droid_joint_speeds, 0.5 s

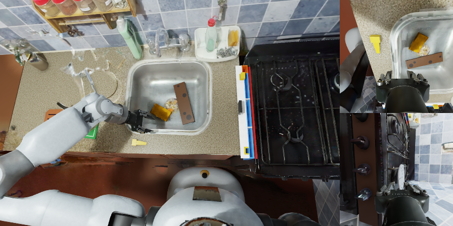R joints -155 50 78 91 -40 33 36, 180 -639 434, 96 0 -29, 29 0 96, 30. L joints 90 28 -29 -116 128 -5 -48, 339 234 468, -1 -45 -89, 100 -5 1, 50. Camera 148 7 1363, 26 16 -95, 3 -99 -16

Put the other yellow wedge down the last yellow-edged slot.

[0.00, 0.00, 0.00, 0.00, 0.00, 0.00, 0.00, 0.72, -0.52, 0.04, 0.58, -0.04, 0.15, 0.16, -0.12, 0.50]
